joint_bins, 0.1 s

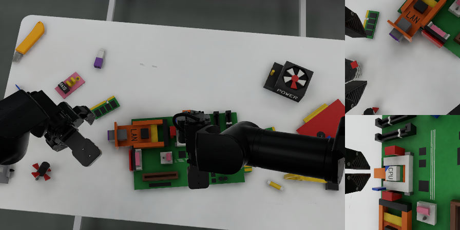R joints -69 -18 107 -87 62 -3 59, 474 28 84, 50 8 -86, -17 99 -1, 6. L joints -54 70 -83 -108 -27 5 -60, 395 315 105, 12 -1 -99, -76 65 -10, 75. Camera 128 38 1158, 31 3 -95, 10 -99 0

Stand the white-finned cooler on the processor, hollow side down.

128 128 128 128 128 128 128 14 131 128 132 133 115 116 129 187
